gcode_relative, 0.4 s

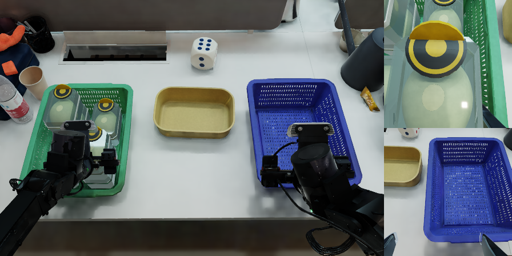R 288 -202 260, 73 0 -68, 1 -100 1, 88. L 348 266 137, 63 2 -77, 3 -100 0, 78. Camera -1 4 872, 51 1 -86, 2 -100 0

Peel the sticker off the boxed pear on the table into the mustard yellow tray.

T2 G91 G1 X-0.8 Y0.5 Z24.0 A0.0 B0.2 C-0.1 S62.7
